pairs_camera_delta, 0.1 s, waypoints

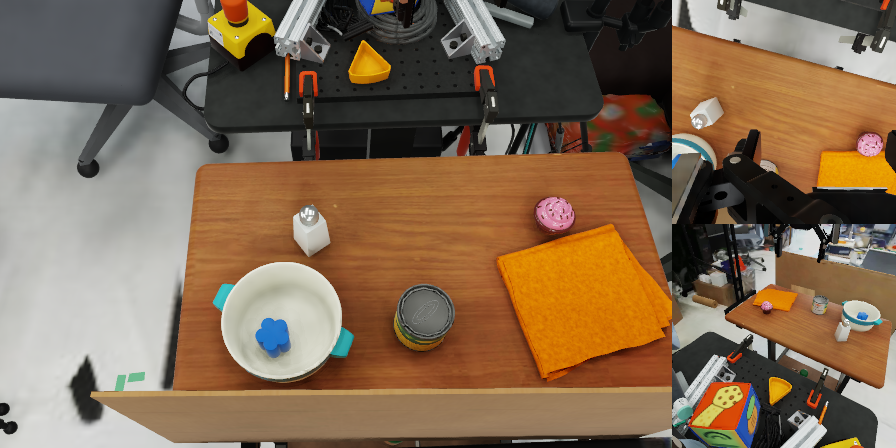R 109 -202 522, 1 45 89, 96 -24 11, 89. Camera 645, -2 -46 -89

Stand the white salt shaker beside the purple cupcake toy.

position x=-29 y=+36 z=+19 rotation rx=-0.5 ry=-1.0 rz=-1.1 grip=-3
